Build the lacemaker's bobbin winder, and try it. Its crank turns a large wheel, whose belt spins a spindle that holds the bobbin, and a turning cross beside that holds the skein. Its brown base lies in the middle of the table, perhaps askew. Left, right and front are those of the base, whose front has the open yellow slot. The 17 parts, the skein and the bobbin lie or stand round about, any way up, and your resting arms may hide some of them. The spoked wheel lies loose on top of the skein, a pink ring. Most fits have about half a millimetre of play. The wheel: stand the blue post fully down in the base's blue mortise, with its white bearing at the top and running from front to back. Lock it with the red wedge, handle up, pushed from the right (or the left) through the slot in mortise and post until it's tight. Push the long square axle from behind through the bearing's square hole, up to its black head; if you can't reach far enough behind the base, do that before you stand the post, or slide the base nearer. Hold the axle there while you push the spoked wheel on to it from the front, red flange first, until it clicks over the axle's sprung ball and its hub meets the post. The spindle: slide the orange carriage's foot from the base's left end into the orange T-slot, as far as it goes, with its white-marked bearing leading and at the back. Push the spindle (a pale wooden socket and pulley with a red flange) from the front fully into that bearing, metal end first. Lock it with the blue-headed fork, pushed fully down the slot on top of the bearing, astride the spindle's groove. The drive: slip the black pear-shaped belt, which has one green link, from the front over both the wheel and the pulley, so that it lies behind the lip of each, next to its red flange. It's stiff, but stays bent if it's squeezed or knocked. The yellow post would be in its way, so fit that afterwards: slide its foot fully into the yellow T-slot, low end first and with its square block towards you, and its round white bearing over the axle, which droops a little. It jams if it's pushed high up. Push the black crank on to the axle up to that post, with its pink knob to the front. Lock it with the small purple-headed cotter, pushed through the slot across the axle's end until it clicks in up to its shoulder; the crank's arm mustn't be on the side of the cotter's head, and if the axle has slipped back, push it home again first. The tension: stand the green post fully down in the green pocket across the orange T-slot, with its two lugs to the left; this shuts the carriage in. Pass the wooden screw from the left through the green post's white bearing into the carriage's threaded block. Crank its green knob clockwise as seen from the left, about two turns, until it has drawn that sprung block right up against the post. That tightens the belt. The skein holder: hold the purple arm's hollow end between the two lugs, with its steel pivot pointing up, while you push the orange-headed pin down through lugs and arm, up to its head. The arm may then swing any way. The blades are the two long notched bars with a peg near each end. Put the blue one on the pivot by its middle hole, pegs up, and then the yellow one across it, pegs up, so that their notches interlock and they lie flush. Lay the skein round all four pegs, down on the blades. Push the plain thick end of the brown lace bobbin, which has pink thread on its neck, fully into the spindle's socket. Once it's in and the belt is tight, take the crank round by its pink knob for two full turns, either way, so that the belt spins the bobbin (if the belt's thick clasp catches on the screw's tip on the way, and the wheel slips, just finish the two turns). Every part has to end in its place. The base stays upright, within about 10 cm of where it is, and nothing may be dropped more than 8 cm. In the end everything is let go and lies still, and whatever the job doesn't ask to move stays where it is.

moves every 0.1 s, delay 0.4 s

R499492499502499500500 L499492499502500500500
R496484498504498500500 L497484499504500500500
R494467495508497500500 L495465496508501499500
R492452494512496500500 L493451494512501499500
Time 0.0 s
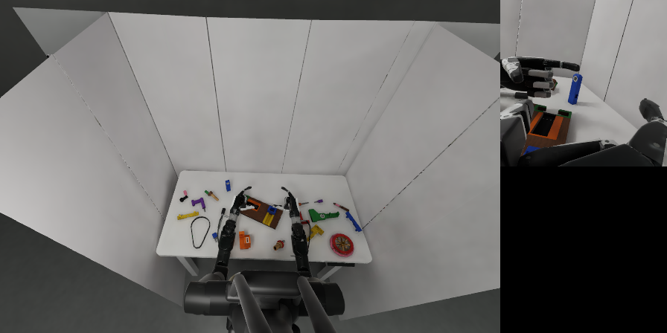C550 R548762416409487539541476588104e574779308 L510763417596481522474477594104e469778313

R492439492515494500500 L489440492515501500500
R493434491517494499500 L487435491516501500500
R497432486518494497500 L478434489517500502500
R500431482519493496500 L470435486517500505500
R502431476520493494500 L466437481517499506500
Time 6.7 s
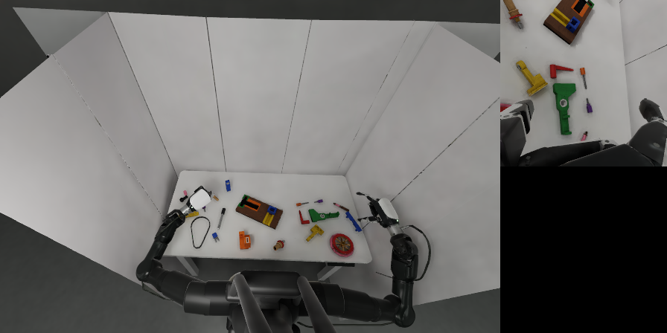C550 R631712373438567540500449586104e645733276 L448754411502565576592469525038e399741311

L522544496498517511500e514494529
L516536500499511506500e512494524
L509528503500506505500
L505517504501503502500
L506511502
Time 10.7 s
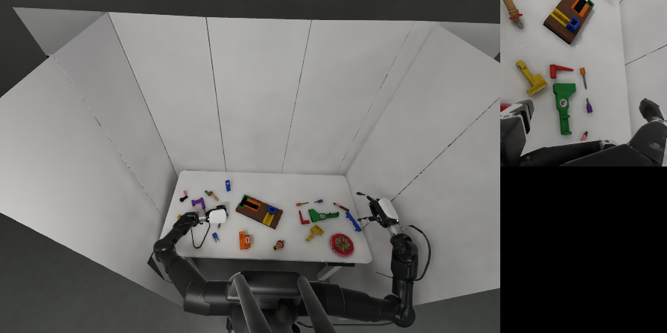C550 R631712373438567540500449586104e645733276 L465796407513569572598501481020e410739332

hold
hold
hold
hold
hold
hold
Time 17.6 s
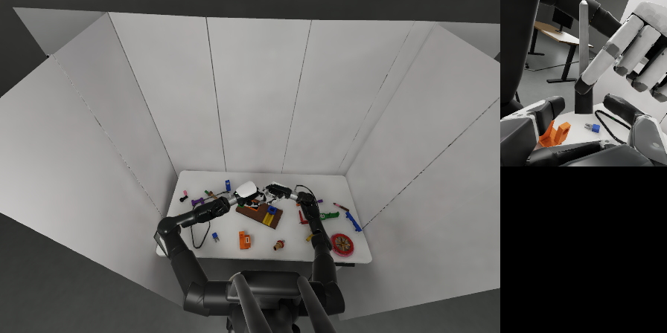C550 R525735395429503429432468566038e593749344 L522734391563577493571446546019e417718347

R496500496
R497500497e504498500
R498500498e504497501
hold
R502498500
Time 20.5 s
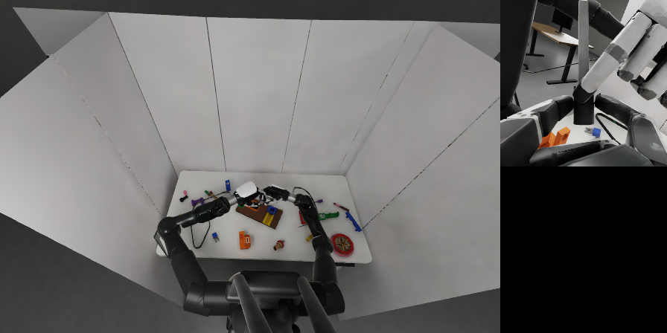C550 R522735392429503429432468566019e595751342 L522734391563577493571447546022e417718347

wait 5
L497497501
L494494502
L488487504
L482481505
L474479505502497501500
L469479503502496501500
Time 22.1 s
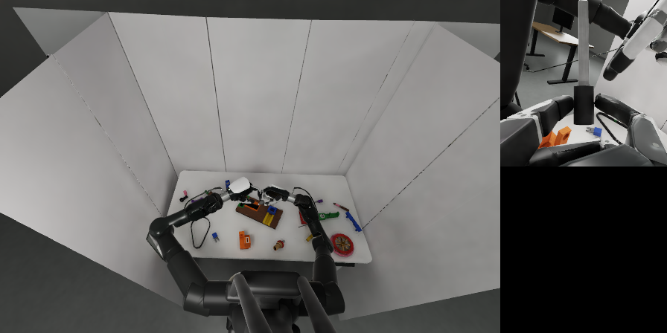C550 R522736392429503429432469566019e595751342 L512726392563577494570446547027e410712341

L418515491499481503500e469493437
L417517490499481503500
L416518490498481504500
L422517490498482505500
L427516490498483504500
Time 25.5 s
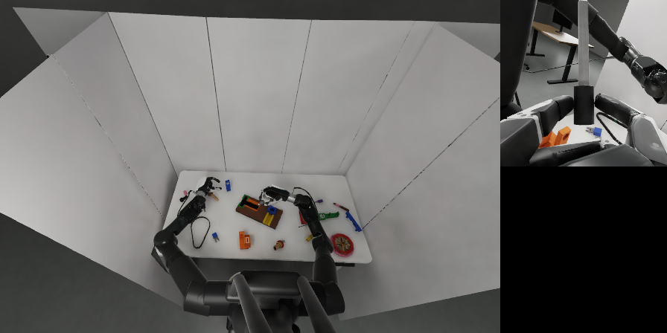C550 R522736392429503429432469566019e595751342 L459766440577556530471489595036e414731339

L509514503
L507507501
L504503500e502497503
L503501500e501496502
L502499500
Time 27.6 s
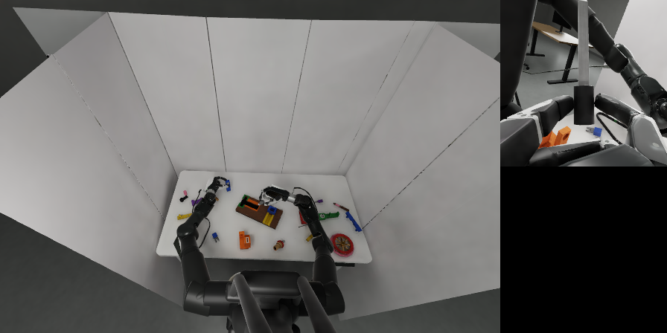C550 R522736392429503429432469566019e595751342 L468778452581549533463498593036e433736350

L501506498e501498502
L499504499
hold
hold
hold
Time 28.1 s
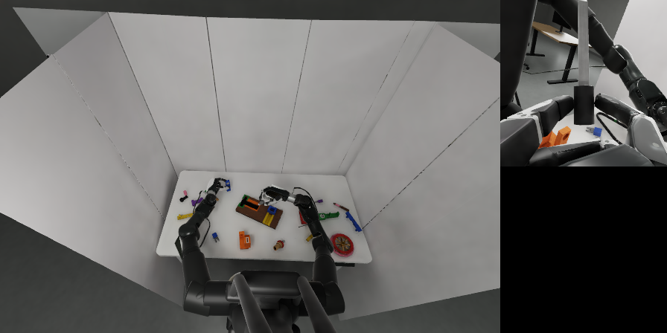C550 R522736392429503429432469566019e595751342 L469782451581549532463500593036e434737350

L501501500500500501492
L502501501500500501492
L503501501500501500486
L503502501500501500488
L502502500499500500477
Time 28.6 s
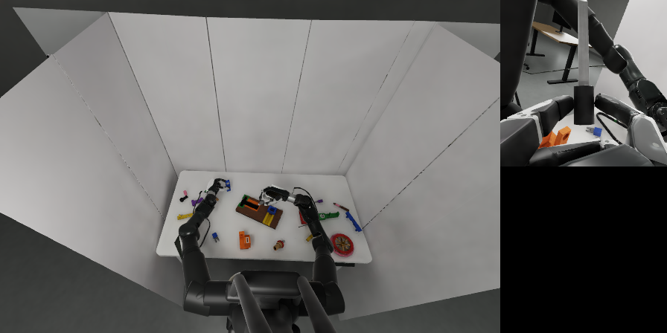C550 R522736392429503429432469566019e595751342 L468783451581550532463499593036e435737350

L502502499499500501481
L502501499500500500485
L501501499500500500485
L500502499500500500485
hold
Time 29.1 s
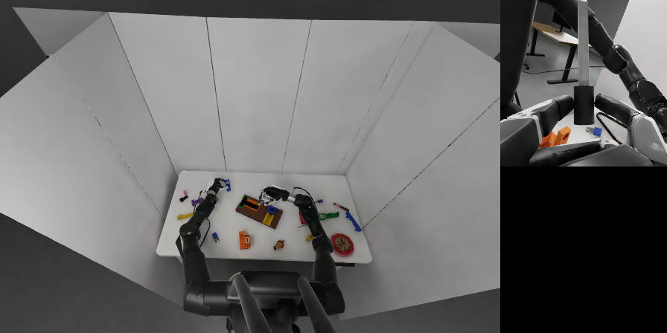C550 R522736392429503429432469566019e595751342 L468782452581550533463499593019e436737351

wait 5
R508499503500502501490
R516498505500505501490
R534497511500510501490
R549496516500515501490
R562496520499520501490
R568496521498521501490
R571497521498522501490
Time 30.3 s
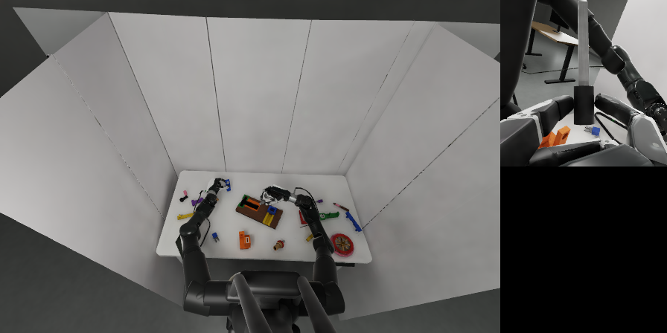C550 R525735393427503432435467568019e597751341 L469782452580550533463499593019e436737351

R571497521499522501490
R572497521499522501490
R572497521499522501490
R572496522499522501490
R571496521499522501490
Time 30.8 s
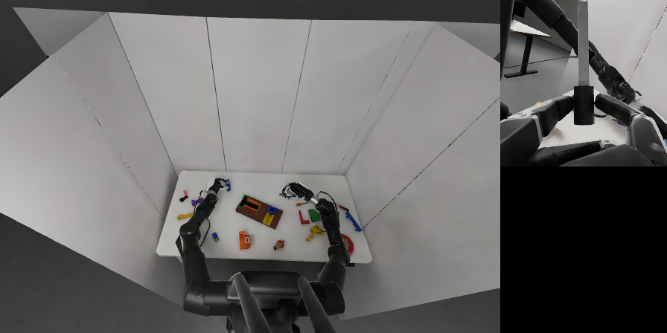C550 R554731402409500459461466586019e613751330 L469782452580550533463499593019e436737351

R565495519499520501490
R560496517499519501490
R543497513500513501490
R528498508500508500490
R513499504500504500490
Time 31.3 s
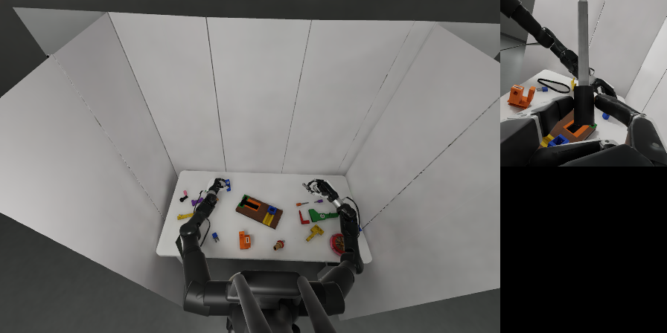C550 R587729411400498493494467594019e623749322 L469782452580550533463499593019e436737351

R505500502
R502500501
hold
hold
L499496501
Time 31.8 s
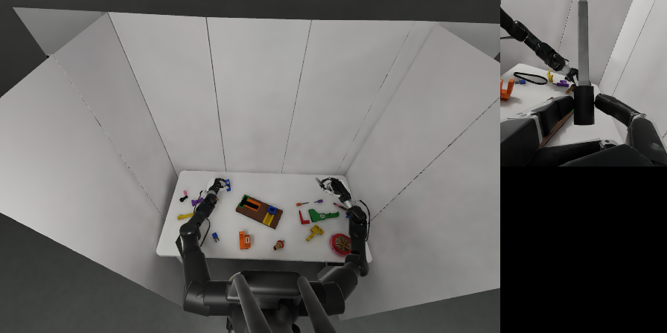C550 R602728415401497510510467594019e627747319 L469782452580550533463499593019e435737351

L498491501
L499482501
L497474502
L498463500501502498490
L501456498501505497490
L504447493501510494490
L508440489501515492490
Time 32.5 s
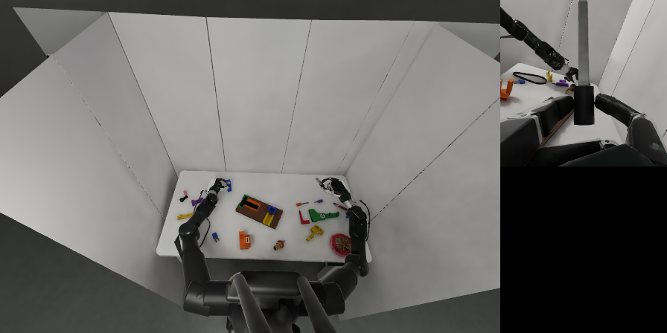C550 R603728415401497510510467594019e627747319 L470781451581550531464500593019e434735350

L508435487501518491490e478463498
L508434487501518490490e483463499
L508433487502518491490
L508434487502518490490
L509439488502517490490
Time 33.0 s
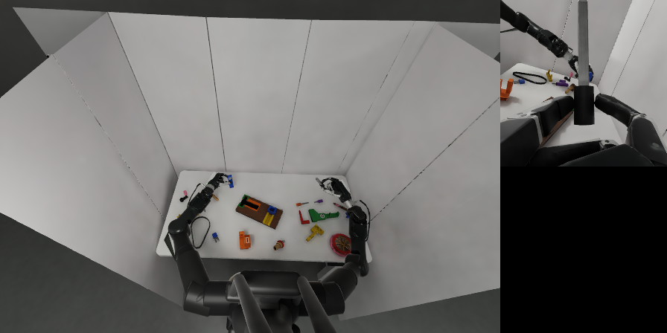C550 R603728415401497510510467594019e627747319 L475761446589542515481505598019e425726350

L510443490502515491490
L507458494502510494490
L504469498502506496490
L503483499501503497490
L502491500
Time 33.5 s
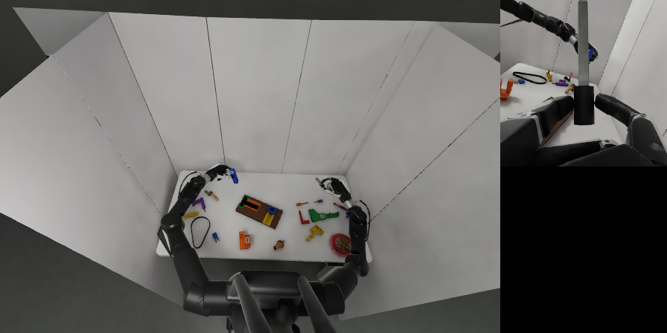C550 R603728415401497510510467594019e627747319 L482735437595526483516507599019e421713351

L501495500
L500495500
L500495501
L500495501
L500496500
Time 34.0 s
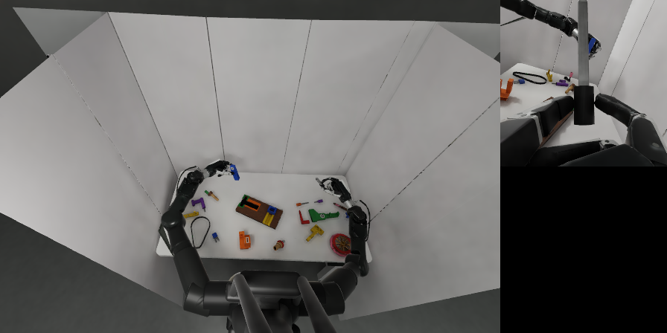C550 R603728415401497510510467594019e627747319 L483726435595522476523505597019e423709352

L501497500
hold
hold
hold
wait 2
L504498494502501498490
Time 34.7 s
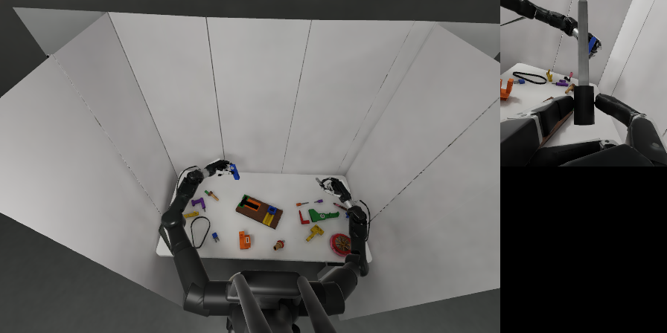C550 R603728415401497510510467594019e627747319 L483725436595521476524504597019e423709352

L507496489504502496490
L519493475509507491490
L527494464512509488490
L537496454515512485490
L542497450517514483490
L542499450519515482490
L543500450519515483490e524555496
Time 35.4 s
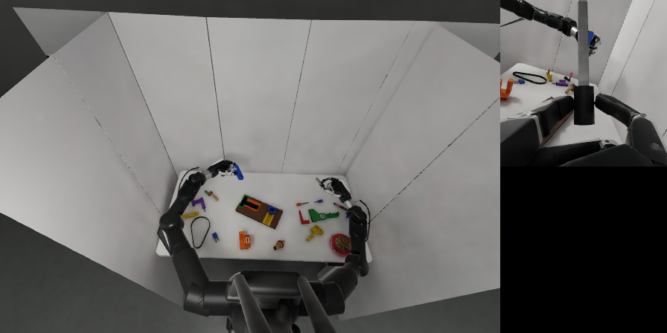C550 R603728415401497510510467594019e627747319 L490720429595515471530492595019e421713350

L541499452518515484490e531555497
L537495454516515483490
L534495455516515485490
L532491456515515485490
L523488455511517486490
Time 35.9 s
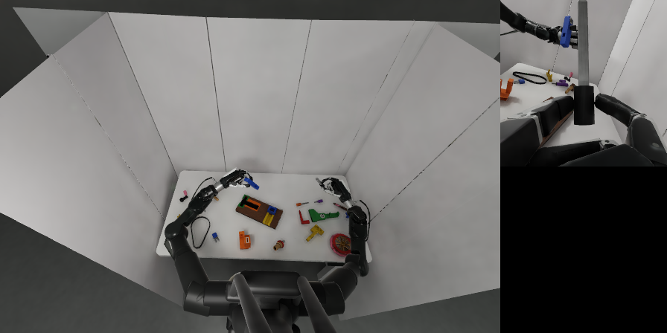C550 R603728415401497510510467594019e627747319 L508714406588503452543451576018e424731347

L517486454507520489490e544523497
L500495467497517498490
L484503482487513505490
L479510495487507508490
L482514502490502508490e486505491
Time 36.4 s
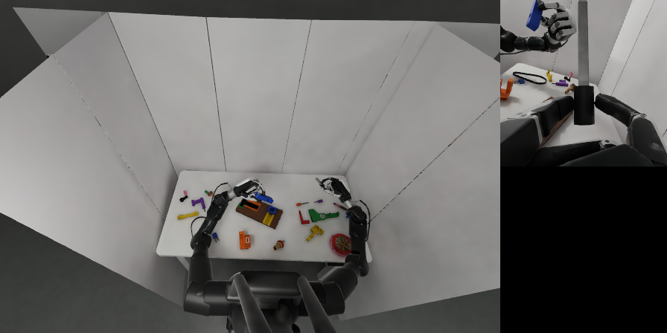C550 R603728415401497510510467594019e627747319 L521709382570502429548425545018e446752345

L490509503494500505490e495505494
L496504501
L500503499
L500503500
L500503500
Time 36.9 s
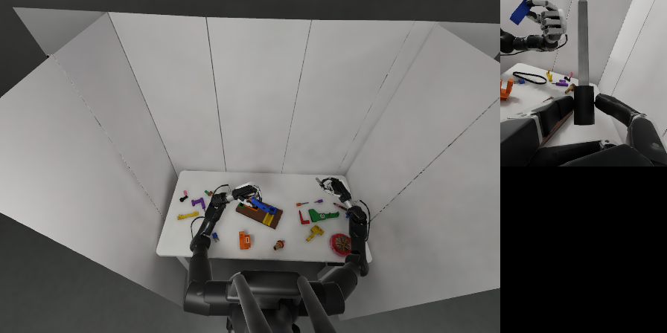C550 R603728415401497510510467594019e627747319 L515710376558494419560435547018e445754343

L500503501
L500502500
hold
hold
hold
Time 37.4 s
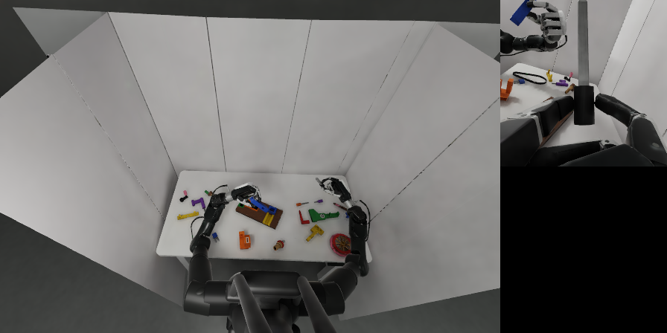C550 R603728415401497510510467594019e627747319 L515710376558494419560436548018e445755342

hold
R494498497500499498490
R488496494501498496490
R479491489503497492490
R473488486504497490490
R475489486503496491490
R478490487503496493490
R481492490502498493490
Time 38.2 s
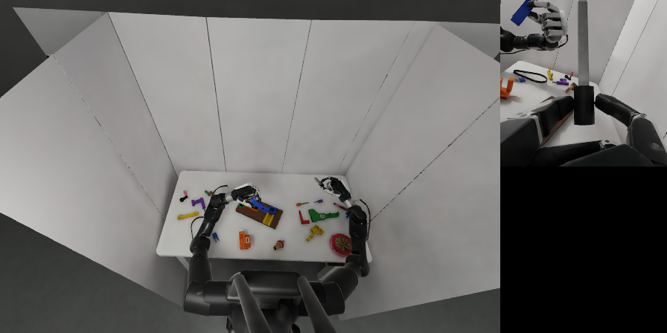C550 R600726414400501509508465593019e627746319 L515711376558494419560436548018e445755342

R483493491502498494490
R486494492502498495490
R489496494501498496490
R491497495501499497490
R494499497
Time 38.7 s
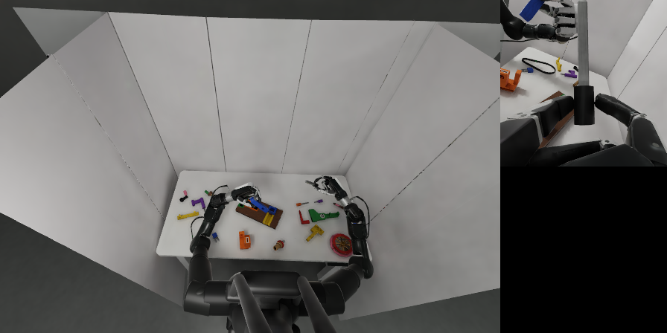C550 R590720409401514505499459591019e630745317 L515711376558494419560436548018e445755342

R495499497500499498490
R495500497
R493499497500499497490
R492498497501499497490
R495498498
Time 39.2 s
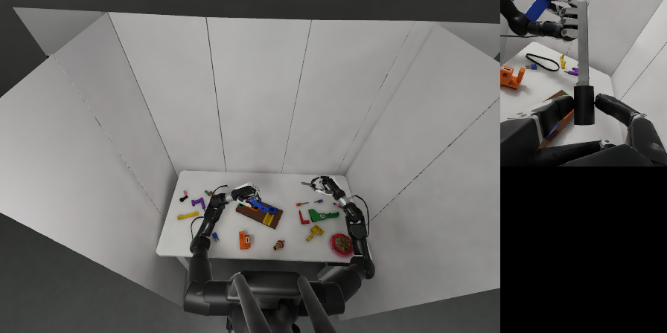C550 R585717407402519504495457590019e631744316 L515711376558494419560436548018e445755342

R498500499
hold
hold
hold
hold
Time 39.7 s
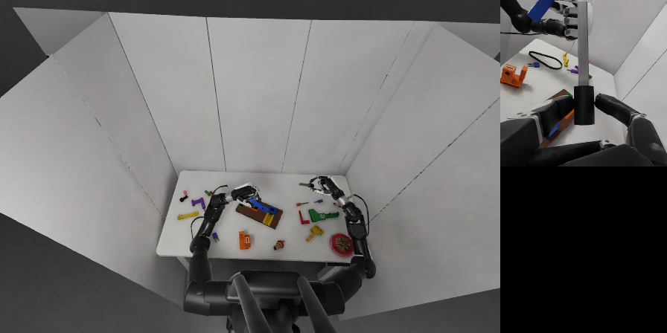C550 R583716406402522503493456589019e631743316 L515711376558494419560436548018e445755342

R494498499503500497490
R489493497506499495490
R476482492514497490490
R466474489522497485490
R457466485527496481490
R452463484529495480490
R449461483530494480490
R448461483530494480490
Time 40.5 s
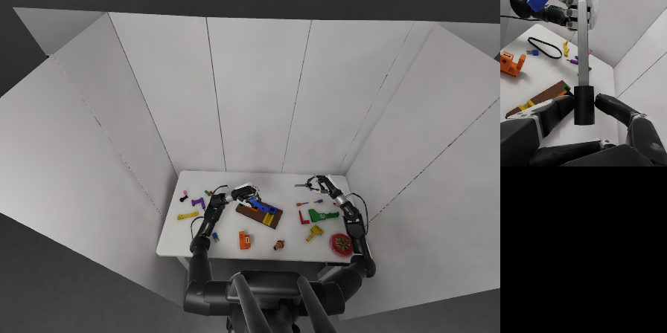C550 R578714405406533507487447584019e631742318 L515711376558494419560436548018e445755342

R449461482529494479490
R449461481529494479490
R450463481528494479490
R450467481526494480490
R458477483520495485490
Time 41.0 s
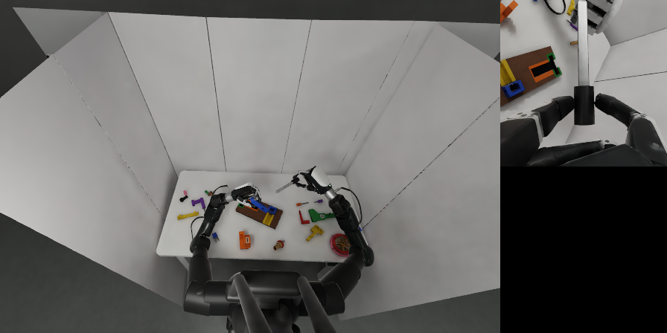C550 R557699401425561526458426552019e629734328 L515711376558494419560436548018e445755342

R466486483514496490490
R479496488507498495490
R487502493
R494503497
R497503499
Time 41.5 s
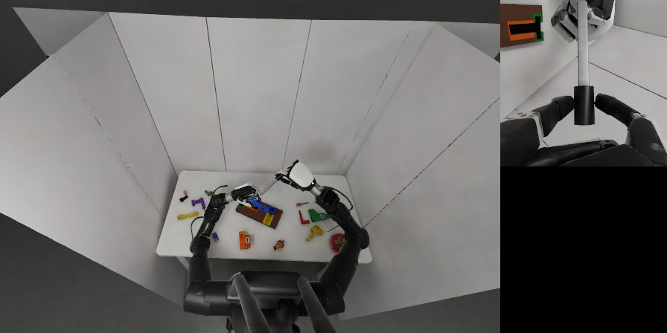C550 R537685395445567549432430519019e623721341 L515711376558494419560436548018e445755342

hold
hold
hold
R499502500
R499502499
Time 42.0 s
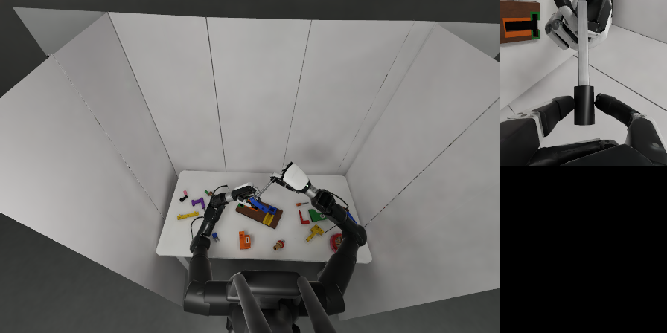C550 R532685392446567551429431516019e621721343 L515711376558494419560436548018e445755342

R498502498
R497502497499500500490
R497503498
R497503498499500500490
R497503498
R497503498
R496504498
R496505498
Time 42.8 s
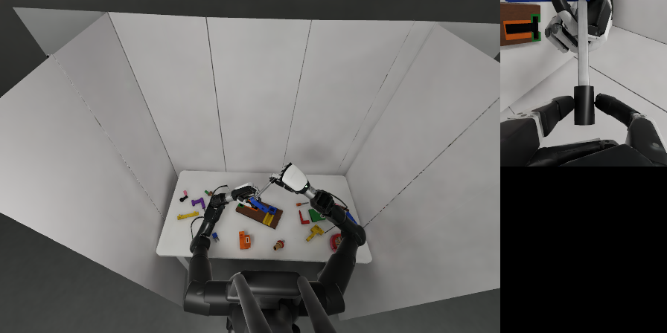C550 R531686392446567551429431516019e620721343 L515711376558494419560436548018e445755342

R496506496
R495507495499499499490
R495507495
R494507495
R495507496
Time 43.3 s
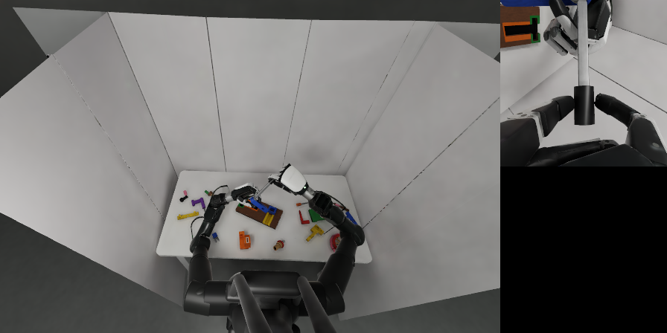C550 R530687391446567551430431517019e619722344 L515711376558494419560436548018e445755342

R495507496498498499490
R496506497
R498503498
R499502498
R499503498
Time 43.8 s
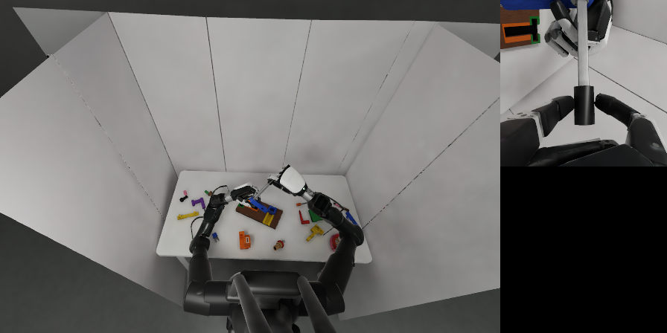C550 R529688390446567551430431517019e619723344 L514711376558494419560436548018e444755342

R499501499
hold
hold
hold
R500501499
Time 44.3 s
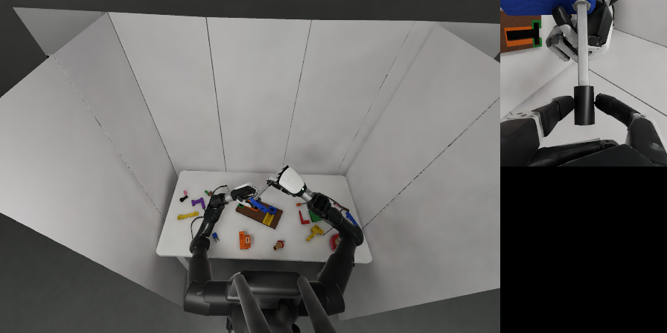C550 R529689390446568550429431517019e618723344 L514711376558494419560436548018e444755342

R499502498
R497503497
R495504496
R496504497
R496503497
R496504497
R497504498
R497503498
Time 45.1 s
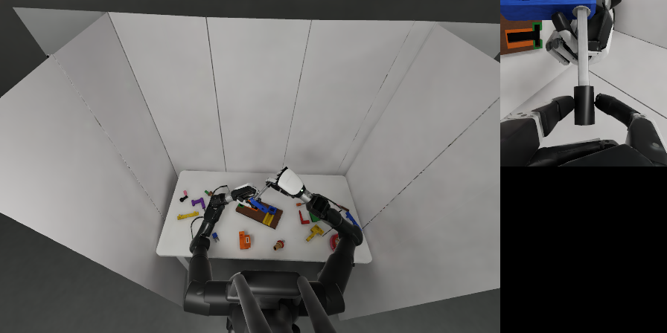C550 R528690389446568550429432517019e618724344 L515711376558494419560436548018e445755342

R498503499
R498502499
R498502499
R498502499
R498502499
R498502499
R499502499
R499501499
R499501499
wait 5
R498502498
R497502497
